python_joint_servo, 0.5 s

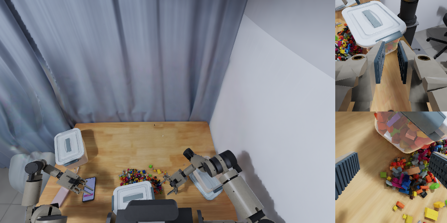R joints 5 113 83 55 -111 -63 14, 307 -38 108, -25 69 -68, 69 62 38, 75. L joints -110 -50 83 -104 -113 120 66, 264 406 230, -30 -79 -54, -94 35 -1, 16. Camera -84 -34 1258, 70 -3 -71, -3 -100 2
right.servo_j([0.079, 1.970, 1.446, 0.967, -1.945, -1.102, 0.248])
right.gripper.move(0.075)
left.servo_j([-1.925, -0.865, 1.453, -1.807, -1.964, 2.093, 1.146])
left.gripper.move(0.016)

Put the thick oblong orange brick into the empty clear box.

right.servo_j([0.166, 2.093, 1.361, 0.853, -2.139, -0.975, 1.180])
right.gripper.move(0.076)
left.servo_j([-1.921, -0.840, 1.472, -1.803, -1.974, 2.070, 1.161])
